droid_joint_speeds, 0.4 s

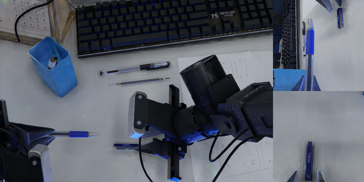R joints 33 113 60 0 -36 -42, 304 31 28, 3 76 -65, 100 -4 -1, 23. L joints -3 68 19 11 38 92, 287 188 97, 59 -66 -47, -61 2 -79, 9. Camera -5 0 715, 52 5 -85, 1 -100 -6

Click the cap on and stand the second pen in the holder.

[0.06, 0.18, 0.07, 0.11, 0.04, 0.03, 0.73, 0.00, 0.00, 0.00, 0.00, 0.00, 0.00, 1.00]
